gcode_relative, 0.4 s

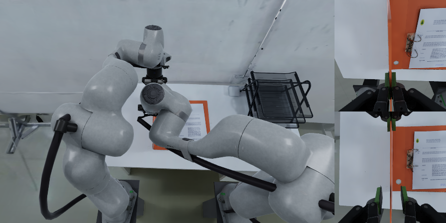R 348 120 322, 34 7 -94, 4 -100 -6, 36. L 494 126 271, -24 3 -97, 4 -100 -4, 4. Camera -94 47 1144, 47 1 -88, 2 -100 0

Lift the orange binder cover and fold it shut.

T1 G91 G1 X-0.3 Y0.6 Z0.1 A0.0 B0.0 C-0.1 S35.9
T2 G91 G1 X-0.4 Y-0.3 Z0.0 A0.0 B0.0 C0.0 S0.0
